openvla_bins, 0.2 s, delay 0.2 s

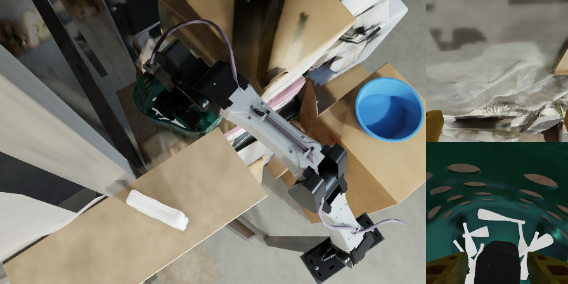R -96 -104 846, -44 -1 90, 61 -73 30, 46. L -339 382 592, -47 -55 69, 84 -53 14, 94. Camera 859, 0 -25 -97

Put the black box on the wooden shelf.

128 128 129 129 129 129 111 128 128 128 128 128 128 255
